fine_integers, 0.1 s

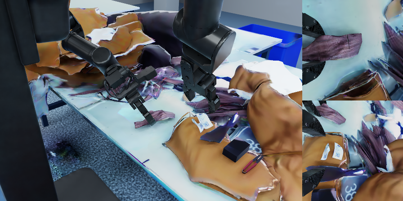R 297 -386 198, 44 20 -87, 10 -98 -18, 72. L 275 -154 26, 46 -21 -86, -33 -94 5, 52. Camera -326 -849 657, 57 65 -51, 75 -66 0
29717,-38611,19833,-28594,-768,-6870,7201,27496,-15350,2575,28722,-4751,7620,5195

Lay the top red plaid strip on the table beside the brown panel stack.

29714,-38622,19830,-28591,-760,-6866,7262,26969,-15464,2240,28709,-4769,7577,6842
